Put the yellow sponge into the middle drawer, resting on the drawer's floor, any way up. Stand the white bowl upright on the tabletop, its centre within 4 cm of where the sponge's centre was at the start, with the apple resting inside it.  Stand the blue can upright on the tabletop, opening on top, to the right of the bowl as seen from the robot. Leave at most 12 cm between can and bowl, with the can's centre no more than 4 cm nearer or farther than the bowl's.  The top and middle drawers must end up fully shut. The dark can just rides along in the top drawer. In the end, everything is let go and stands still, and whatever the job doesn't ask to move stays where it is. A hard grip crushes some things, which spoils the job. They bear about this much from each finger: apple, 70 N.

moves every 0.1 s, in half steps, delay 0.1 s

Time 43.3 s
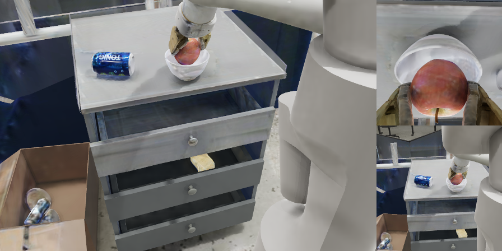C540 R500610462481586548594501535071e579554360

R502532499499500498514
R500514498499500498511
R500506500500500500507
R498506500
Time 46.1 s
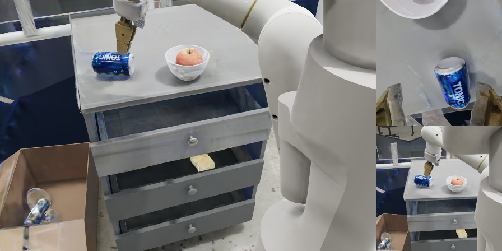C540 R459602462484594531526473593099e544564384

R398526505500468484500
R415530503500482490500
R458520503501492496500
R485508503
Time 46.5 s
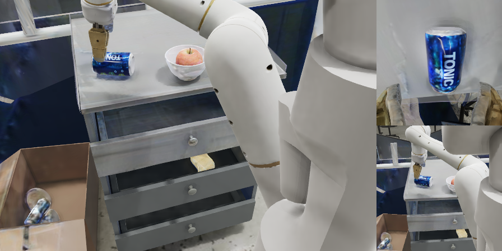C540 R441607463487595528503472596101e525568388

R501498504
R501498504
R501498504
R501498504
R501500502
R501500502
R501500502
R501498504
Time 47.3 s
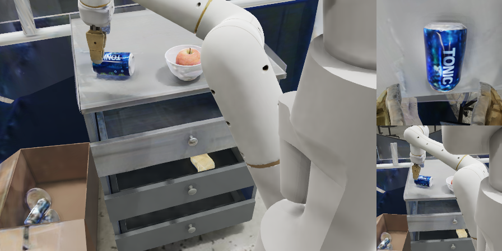C540 R440608463487595528503472596101e523569388

R501498504
R501498502
hold
R501500502
R501498504
R501498504
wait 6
R500520502
R499540504
R499552504
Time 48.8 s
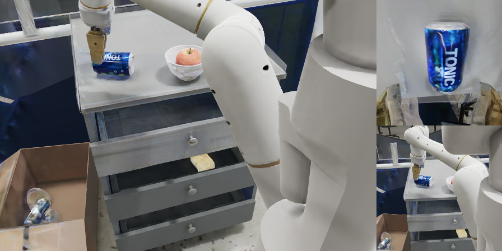C540 R440610464486595529503472596101e524569388

R499554504
R497554503e499492494
R497552503e497492493
R500524502500500498460
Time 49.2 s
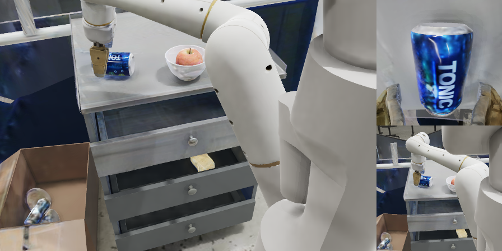C540 R440621465486595528503472596101e526569389

R500506498498500500460
R500500498500500500462
R499502498500500500480
R499500498500500500486
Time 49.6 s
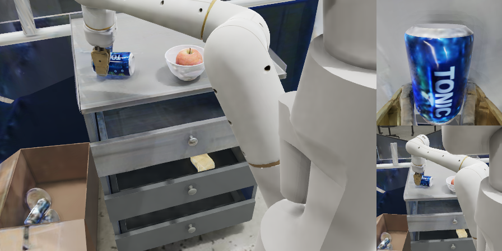C540 R440623465487595528503472596064e525569388

R499500498500500500487
R499500498500500500487
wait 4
R502476499
R507450497
R526416502503502515490
R544398506506504528490
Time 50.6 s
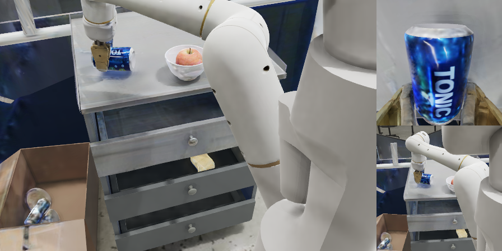C540 R441615464484595528503472596064e530566386

R570394510509510539490
R574406507512510546490e643448443
R583414505514510548490e647452431
R589416506514510548490
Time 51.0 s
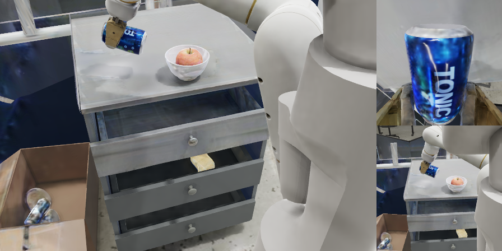C540 R452599466461585536517468593064e549559379

R595430506512510548490
R599442506512512548490
R611456507512512546490
R616466506512510546490
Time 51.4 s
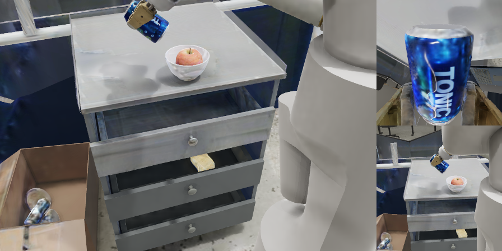C540 R469586468437563546534470589064e574554364

R623482510512512546490
R627494511512512546490
R633502512510512545490
R634506515508512547490
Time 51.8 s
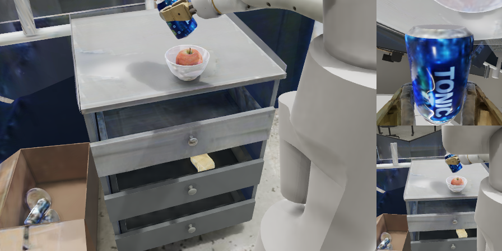C540 R494580469422529555550476583064e596557347

R636510517507512549490
R637508519507514551490
R635512519506512553490
R632514516507510551490e634680508
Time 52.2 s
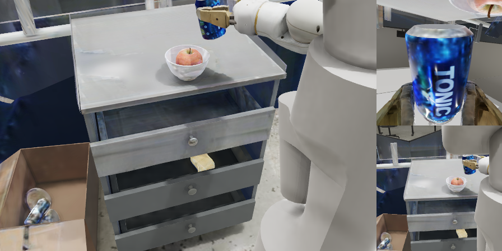C540 R519580471421499562562487578064e616575343

R591536515502506535490e595650514
R551554512499504520490
R516538504501502506490
R508514502
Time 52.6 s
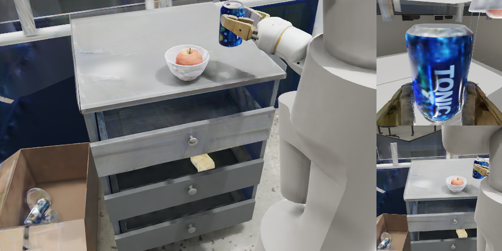C540 R530587472425486564565496576064e630596344

R504498501
hold
R504498501
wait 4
R504520501
R506540499
R504558499
